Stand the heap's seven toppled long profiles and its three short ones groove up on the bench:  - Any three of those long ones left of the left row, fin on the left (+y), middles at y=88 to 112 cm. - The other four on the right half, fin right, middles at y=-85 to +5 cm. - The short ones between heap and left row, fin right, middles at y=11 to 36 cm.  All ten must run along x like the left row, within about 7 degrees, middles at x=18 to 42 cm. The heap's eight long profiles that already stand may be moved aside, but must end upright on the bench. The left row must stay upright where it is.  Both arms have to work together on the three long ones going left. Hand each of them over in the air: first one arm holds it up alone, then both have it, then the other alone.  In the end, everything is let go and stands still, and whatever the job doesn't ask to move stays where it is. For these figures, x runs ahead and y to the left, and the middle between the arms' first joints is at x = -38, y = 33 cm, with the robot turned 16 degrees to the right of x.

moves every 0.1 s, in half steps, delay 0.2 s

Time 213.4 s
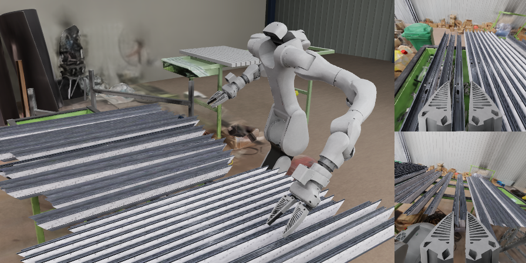C520 R519665820422549460446481582034e649581817 L561684525436570467446491584060e655588619

hold
hold
hold
hold
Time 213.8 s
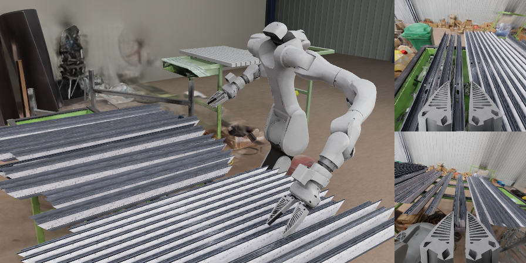C520 R519665820422549460446481582034e649581817 L561684525436570467446491584060e655588619

done
